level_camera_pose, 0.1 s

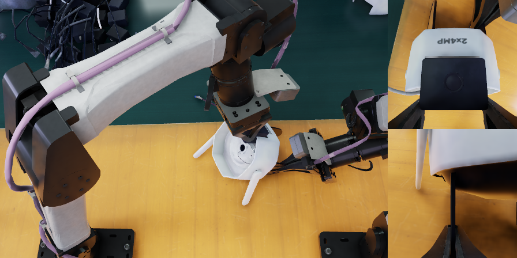R 114 650 170, -89 44 -14, -15 1 99, 3. L 28 527 219, 13 97 -22, 38 -25 -89, 51. Camera 690, -10 92 38, 99 11 0
R528663293411544486485501599003 L507632305513597478538475411051

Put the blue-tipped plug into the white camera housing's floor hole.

R528662293411544487485499599000 L505629304508597477538476411010
